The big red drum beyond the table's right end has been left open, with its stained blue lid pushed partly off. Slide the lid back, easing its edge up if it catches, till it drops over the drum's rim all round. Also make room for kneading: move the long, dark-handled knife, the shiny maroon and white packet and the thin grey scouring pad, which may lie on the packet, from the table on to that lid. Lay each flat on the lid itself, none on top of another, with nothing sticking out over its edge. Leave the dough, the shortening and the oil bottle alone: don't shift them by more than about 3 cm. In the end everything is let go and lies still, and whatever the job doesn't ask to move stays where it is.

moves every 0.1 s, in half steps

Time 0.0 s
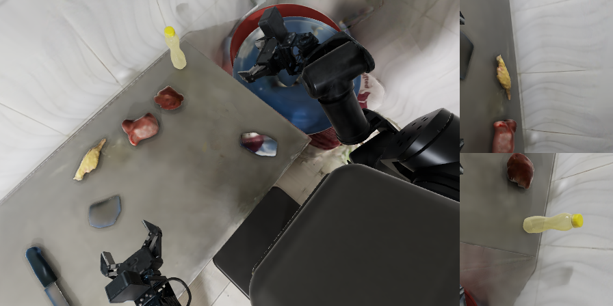C576 R507656360428560535543500590107e591649284 L432655238438528573577503564107e528638139

R527510492500506500462
R555522486500514500462
R566530481499516499470
R566530479499516499489
R571528480499516499500
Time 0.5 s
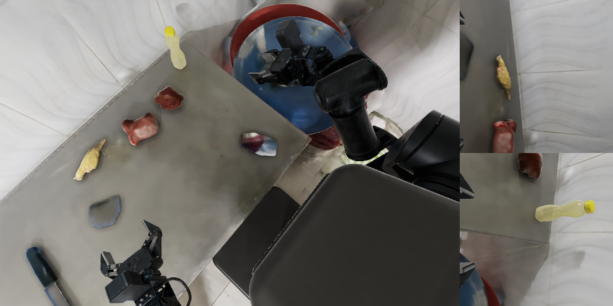C576 R518660358432560542552500586070e596650273 L432655238438528573577503564107e528638139

R572530479497518497500e539494436
R575530482497518497500e541490437
R575528479497518497500
R575530479497518497500
R575526479496518496500
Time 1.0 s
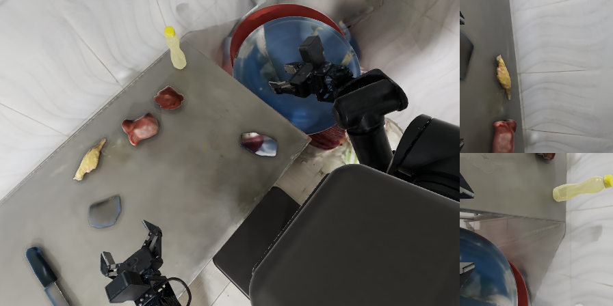C576 R537667353440562551565500576070e603648256 L432655238438528573577503564107e528638139

R578526479495520494500e535480445
R576522481496520496500e536476450
R579524481495520494500
R579522481495520494500
R575520479493520495500
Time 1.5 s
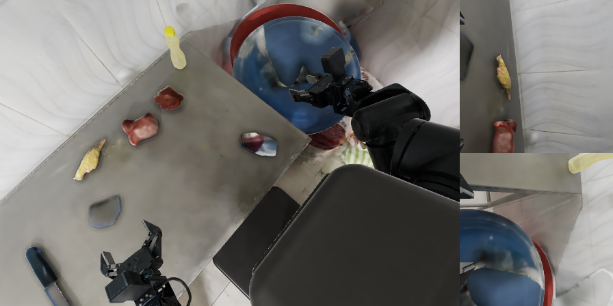C576 R554672348451566558577501564070e609643244 L432655238438528573577503564107e528638139

R580518482493522493500
R582516484493522493500
R580516482492522494500
R583514482491522492500
R583512482489524491500
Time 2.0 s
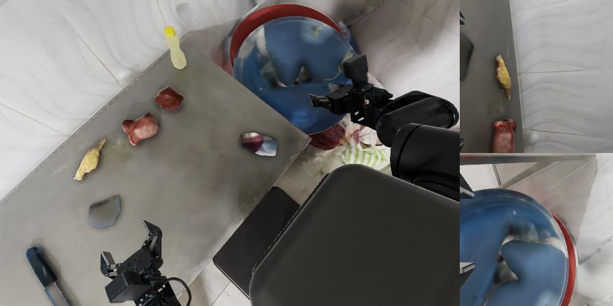C576 R571675344464571561587501550070e618636238 L432655238438528573577503564107e528638139

R577510485489522491500
R550504490493514495500
R542502493493512495500e517486498
R543504491492514497500e516488500
R546502494493512495500
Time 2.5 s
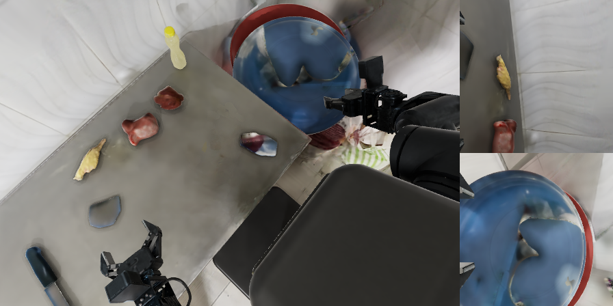C576 R584676341477577559593501536070e622632237 L432655238438528573577503564107e528638139

R536504495495510497500
R524502497497508497500
R517500498496506498500e520486504
R514500498497506500500e527480506
R524500500497504497500
